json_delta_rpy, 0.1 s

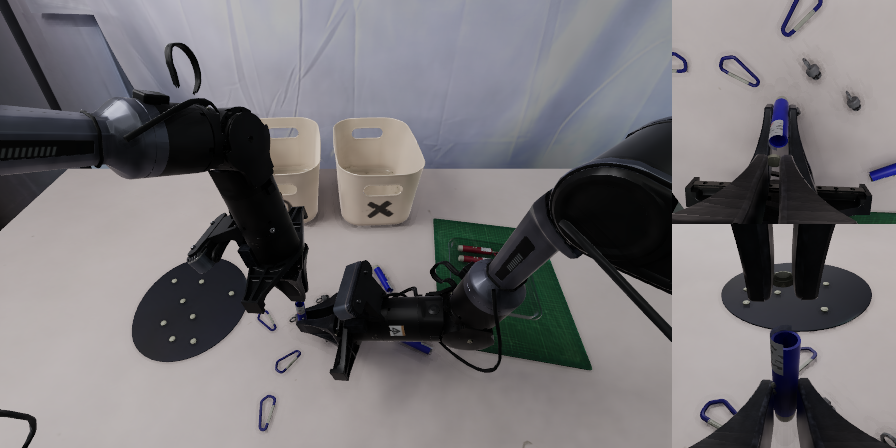R 255 41 54, 21 91 -36, 97 -23 -2, 12. L 258 54 129, -7 -24 -97, 97 -23 -2, 7. Camera -9 1 493, 74 -1 -68, -1 -100 0

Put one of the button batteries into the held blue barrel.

{"right": {"grip": 0.00}, "left": {"position": {"x": -0.4, "y": -1.5, "z": -2.4}, "grip": 0.00}}
